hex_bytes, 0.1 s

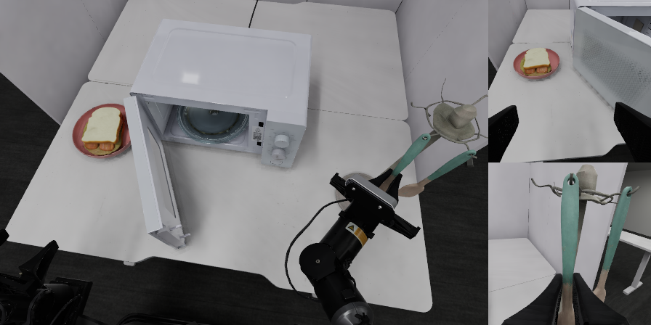R 281 473 191, 69 3 72, 72 -13 -68, 12. L -410 516 79, 20 47 86, 98 -3 -21, 100. Camera 783, 0 90 43, 100 0 0

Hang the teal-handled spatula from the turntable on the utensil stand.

7F97ED81A7EA7EA824E73800800800800800800000
